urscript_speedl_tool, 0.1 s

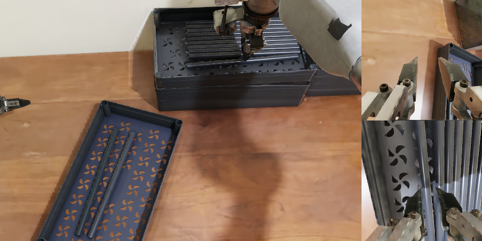R 143 745 602, -2 99 14, -11 -14 98, 19. L -331 750 474, 54 66 53, 81 -57 -12, 26. Camera 880, 0 86 50, 100 0 0

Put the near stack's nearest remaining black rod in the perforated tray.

speedl(in_tool([0.001, -0.007, 0.046, 0.00, 0.00, 0.00]), a=5) # right
rq_move(198) # right
speedl(in_tool([0.000, 0.000, 0.000, 0.00, 0.00, 0.00]), a=5) # left
rq_move(179) # left
